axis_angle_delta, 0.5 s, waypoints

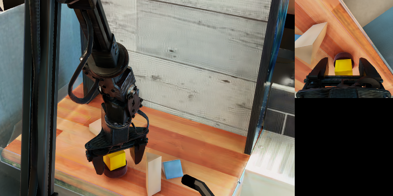R 281 114 34, 11 14 -98, -80 60 0, 55. Camera -142 -185 513, 71 41 -57, 50 -87 0

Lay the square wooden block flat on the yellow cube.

position: 1.0 1.8 3.7; rotation: -0.38 0.40 0.84 5.9; gripper: 5.6
